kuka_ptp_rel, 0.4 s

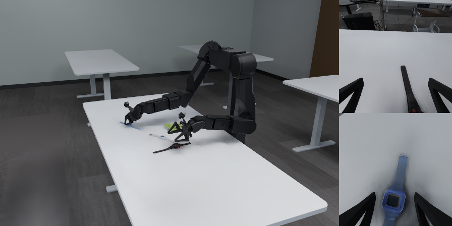R joints -37 -7 8 -49 -5 -59 41, 582 -249 25, 43 -51 -74, -76 -65 1, 60. L joints -5 -4 2 105 6 1 -32, 444 227 99, 93 0 -36, 1 -100 3, 99. Camera 1017 1669 801, -34 -88 -34, -93 36 0

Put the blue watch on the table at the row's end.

R: PTP_REL {A1 -0.34, A2 0.99, A3 2.32, A4 0.74, A5 -4.33, A6 -1.14, A7 -1.81}
R: GRIP(61.3)
L: GRIP(99.3)
